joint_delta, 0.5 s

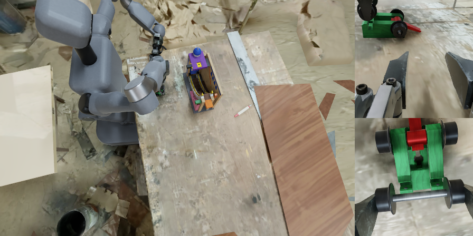R joints -114 -77 80 115 21 7 -51, 322 -5 46, 1 0 -100, 1 100 0, 76. L joints -21 -12 89 -101 -66 -29 67, 263 151 56, -19 -95 -25, -98 18 9, 36. Camera 379 -507 1088, 3 26 -96, 100 -8 1

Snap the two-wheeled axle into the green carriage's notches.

R489502506497498497498459 L500500500500500500500501
